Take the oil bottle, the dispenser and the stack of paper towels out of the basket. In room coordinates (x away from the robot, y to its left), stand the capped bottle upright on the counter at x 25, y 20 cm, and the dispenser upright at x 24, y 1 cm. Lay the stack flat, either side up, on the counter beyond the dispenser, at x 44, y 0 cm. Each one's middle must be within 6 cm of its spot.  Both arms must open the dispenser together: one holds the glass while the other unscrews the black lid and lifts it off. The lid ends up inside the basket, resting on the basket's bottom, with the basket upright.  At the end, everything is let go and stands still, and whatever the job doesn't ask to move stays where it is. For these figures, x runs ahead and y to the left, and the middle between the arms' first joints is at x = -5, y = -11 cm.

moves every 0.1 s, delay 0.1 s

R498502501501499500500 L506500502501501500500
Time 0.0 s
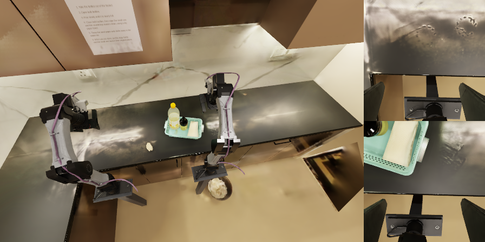C555 R544673390489588546598501521087 L372675356491589544598500519087

R496505502503498501500 L512500505503503501500
R491510505506495501500 L525500510506506501500
R485511503508492502500 L536497513510508501500
R486506499507492502500 L530493508509505501500
R487505498507493502500 L531492507510504501500
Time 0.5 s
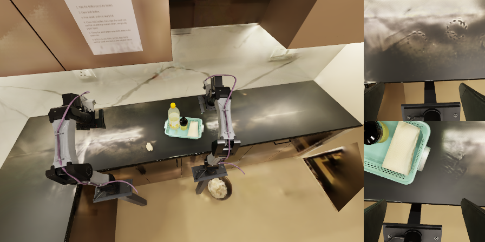C555 R542678393487586549597500525087 L380677360495588548599500511087

R487506501508493503500 L533494511511505501500
R485508501508492503500 L539495512511507500500
R488505499505493502500 L528495507508504500500
R487505499505492502500 L528494508509504500500
R486506502507492503500 L532494511510505500500
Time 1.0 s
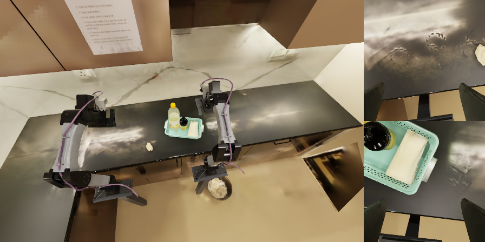C555 R538683394481582554595501532087 L394677366500582557600500500087

R485508502508491503500 L539494512511507500500
R488504499506493503500 L527494507509504499500
R487504499506493503500 L527495507509504499500
R486505501507492503500 L530493509511505499500
R484508501508491503500 L539493511512507498500
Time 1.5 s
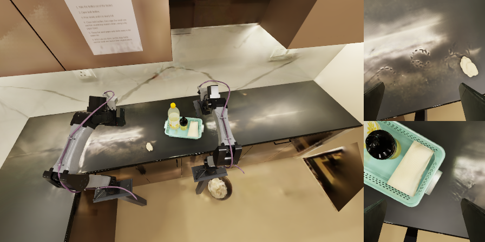C555 R534687396475576559592501539087 L407678372507575566599501489087

R487505499506493503500 L527494507508504499500
R487505499506493503500 L527494507508504498500
R486505501507492504500 L531494511510505498500
R484508501507491504500 L539496513510508497500
R487505499505493503500 L528497508507505498500
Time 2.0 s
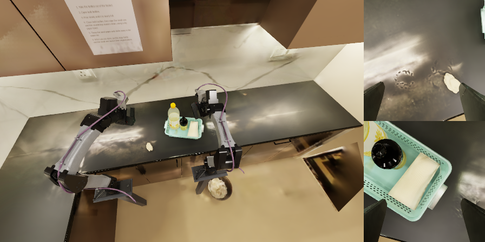C555 R530691399468570563589500545087 L422677377516566574598500479087

R487505499505493503500 L528499509506505498500
R486504501507492503500 L533501513507506498500
R485507501507491504500 L540502515508508498500
R487504499505493503500 L529504510505506499500
R489503498504494503500 L529503510505506499500
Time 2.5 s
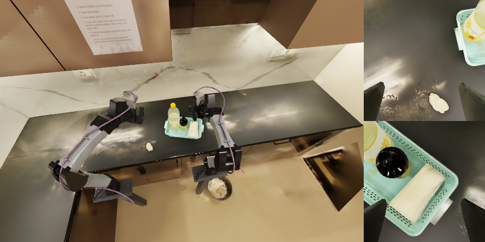C555 R526696400461565565586500552087 L436677382526557578595500469087

R489501499505494503500 L534500513508507498500
R489502499506494503500 L541501514509510497500
R490501498504494503500 L530505509505508499500
R491499497503495502500 L530505509505508499500
R492497498504496502500 L537501511507509498500
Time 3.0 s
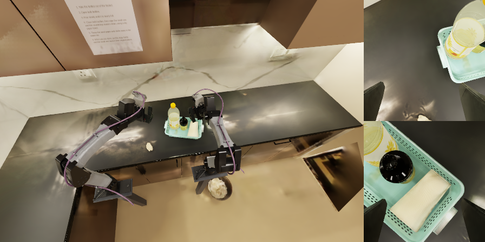C555 R524699401456561565583501556087 L448678388534548581592500461087

R493498499504496502500 L544501512508511497500
R494498498503496501500 L534504507505510499500
R495496497502497501500 L533504507504510498500
R496495498502498501500 L534501507506510497500
R496495498502498501500 L536501507506510497500
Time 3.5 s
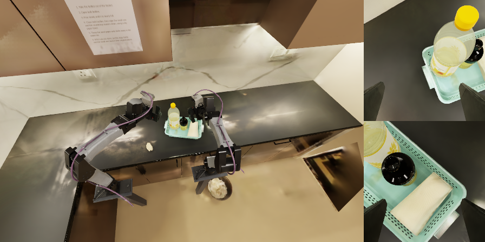C555 R522700401454560565582501557087 L461678394544538581588500452087

R496495498502498501500 L532501505505509498500
R497496498502498501500 L526501504504508499500
R498497499 L523497503504507498500
L521494503504507498500
L519492502504506498500
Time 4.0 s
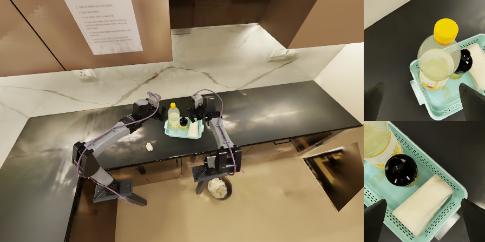C555 R522698401452558566581501559087 L470681397551534579584500446087

L518490502504506498500
L518487502505505497500
L518485503506505497500
L518484503506505497500
L515485501505505497500
